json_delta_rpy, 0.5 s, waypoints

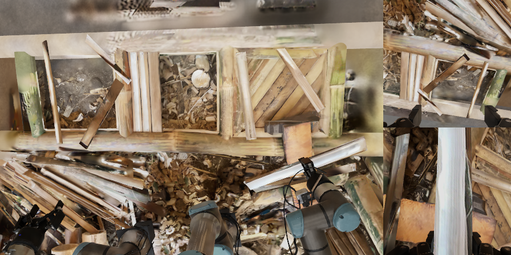R 278 -599 306, 31 12 -94, 93 16 33, 53. L 372 272 596, 49 0 -87, 0 100 0, 87. Camera 586 -403 1446, -7 17 -98, -21 -97 -15

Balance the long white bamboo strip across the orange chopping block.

{"right": {"position": {"x": -20.4, "y": -3.1, "z": 1.4}, "rotation": {"roll": 0.6, "pitch": -1.1, "yaw": -3.8}, "grip": 0.15}}
